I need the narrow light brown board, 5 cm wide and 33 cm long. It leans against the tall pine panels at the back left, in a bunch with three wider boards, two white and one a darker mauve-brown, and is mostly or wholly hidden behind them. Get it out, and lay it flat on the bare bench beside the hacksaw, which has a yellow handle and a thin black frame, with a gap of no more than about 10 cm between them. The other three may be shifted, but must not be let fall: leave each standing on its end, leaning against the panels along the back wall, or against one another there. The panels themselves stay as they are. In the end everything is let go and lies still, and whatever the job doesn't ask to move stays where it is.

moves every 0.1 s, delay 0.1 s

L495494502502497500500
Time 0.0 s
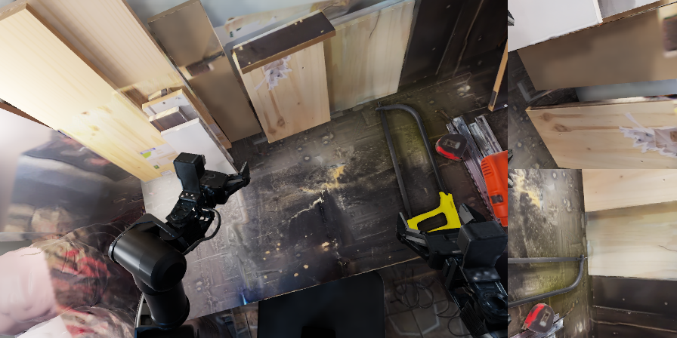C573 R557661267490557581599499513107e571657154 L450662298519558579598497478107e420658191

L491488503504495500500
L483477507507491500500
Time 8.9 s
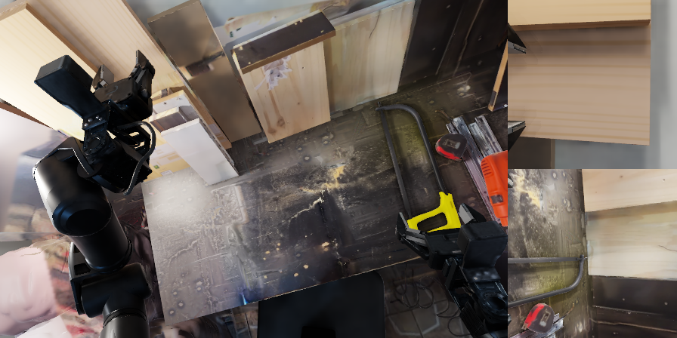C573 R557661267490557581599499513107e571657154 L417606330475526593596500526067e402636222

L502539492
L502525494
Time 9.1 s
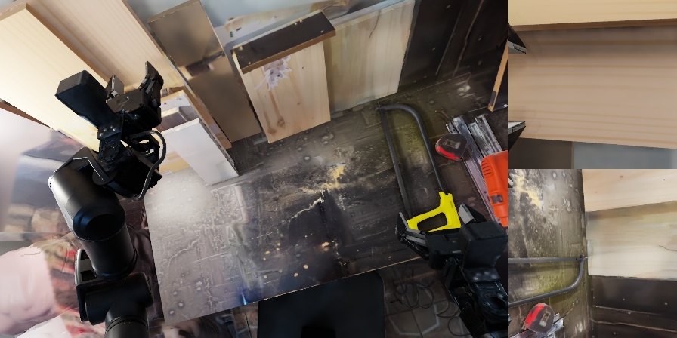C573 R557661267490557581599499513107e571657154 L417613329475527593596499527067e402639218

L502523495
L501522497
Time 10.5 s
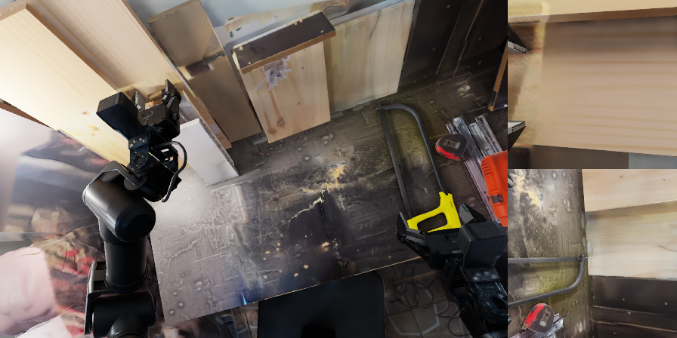C573 R557661267490557581599499513107e571657154 L417629330475528593596500526067e401643211

L500503499
hold
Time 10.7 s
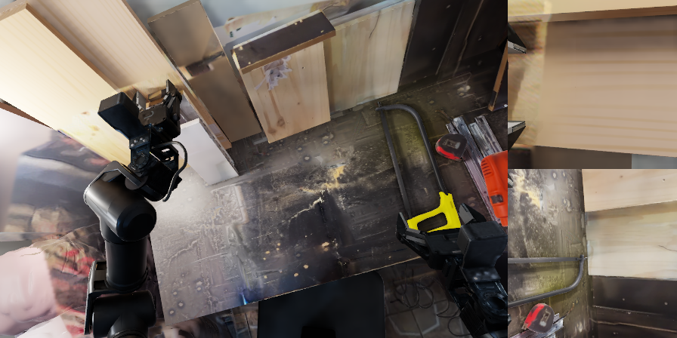C573 R557661267490557581599499513107e571657154 L417629330475528593596500526067e401643210

hold
hold
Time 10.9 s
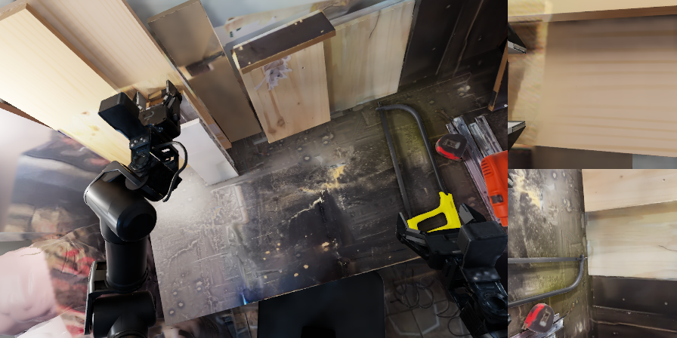C573 R557661267490557581599499513107e571657154 L417629330475528592596500526067e401643210

hold
hold
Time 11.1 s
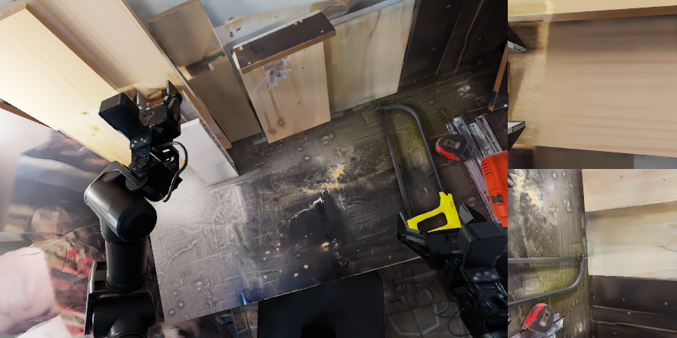C573 R557661267490557581599499513107e571657154 L417629330475528592596500526067e401643210

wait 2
L500501500
L500502501
L500502501
L500502500
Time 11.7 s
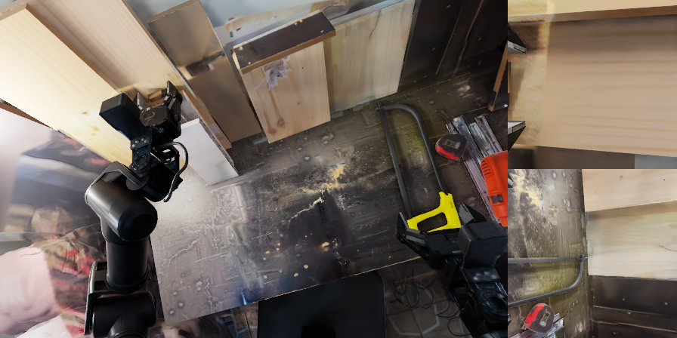C573 R557661267490557581599499513107e571657154 L417630330475528592596500527067e401643210

L500502500
L500502500
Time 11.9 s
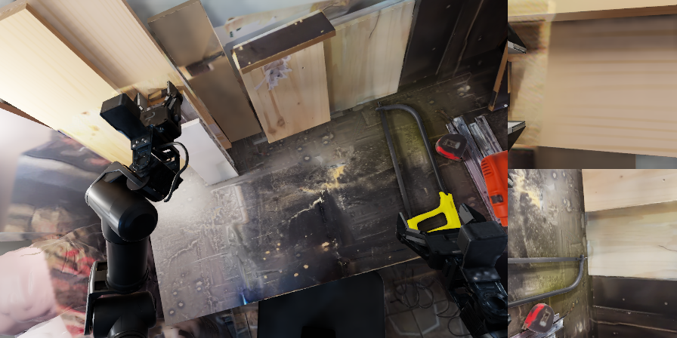C573 R557661267490557581599499513107e571657154 L417630330475528592596500527067e401643210

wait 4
L500502500
L500503500
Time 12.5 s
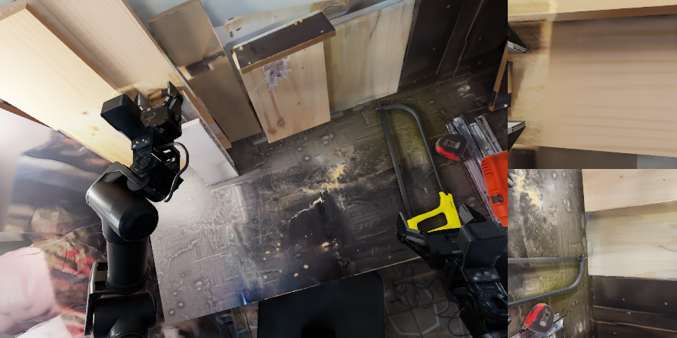C573 R557661267490557581599499513107e571657154 L417630330475528593596500526067e401644210

L500503500
L500503499
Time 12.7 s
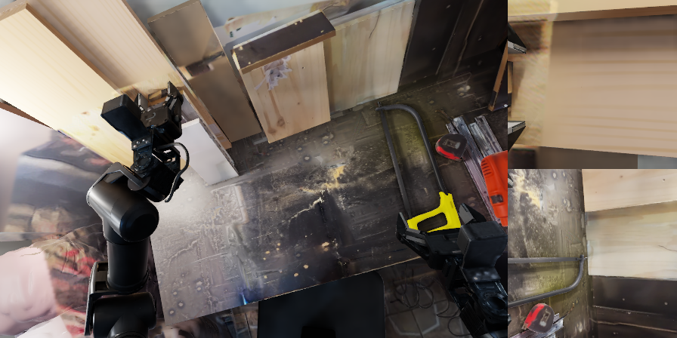C573 R557661267490557581599499513107e571657154 L417630330475528593596500527067e401644210

L500504499
L500500500
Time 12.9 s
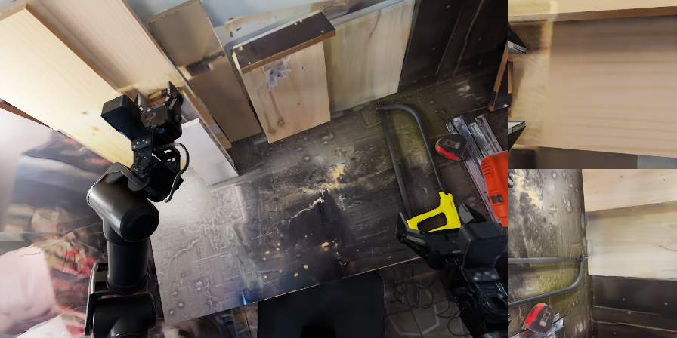C573 R557661267490557581599499513107e571657154 L417630330475528593596500527067e401644209

hold
hold
